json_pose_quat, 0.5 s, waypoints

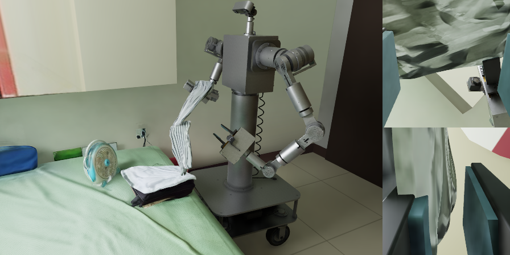R 337 89 582, 38 92 6, -74 34 -59, 12. L 312 312 461, 55 -66 51, -72 -6 69, 45. Camera 855 1408 923, -33 -88 -34, -94 35 0
{"right": {"position": [0.337, 0.089, 0.582], "rotation": [0.699, -0.540, 0.424, 0.200], "gripper": 0.012}, "left": {"position": [0.312, 0.312, 0.461], "rotation": [0.684, 0.493, 0.018, 0.537], "gripper": 0.045}}

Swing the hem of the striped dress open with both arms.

{"right": {"position": [0.342, 0.104, 0.607], "rotation": [0.686, -0.485, 0.475, 0.261], "gripper": 0.000}, "left": {"position": [0.312, 0.305, 0.472], "rotation": [0.643, 0.460, -0.005, 0.612], "gripper": 0.044}}
